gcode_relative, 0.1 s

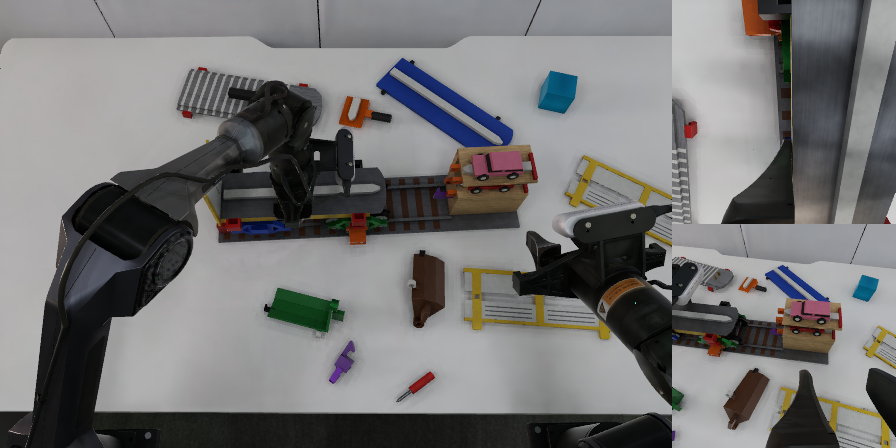R 242 -259 233, 75 14 -65, 19 -98 0, 47. L 387 69 66, 0 2 -100, -100 -2 0, 80. Camera 11 5 845, 38 0 -92, -2 -100 -1

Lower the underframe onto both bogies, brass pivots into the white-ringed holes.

T1 G91 G1 X2.4 Y10.0 Z-0.6 A-2.8 B0.9 C4.0 S54.7
T2 G91 G1 X0.0 Y0.0 Z0.0 A0.0 B0.0 C0.0 S99.2
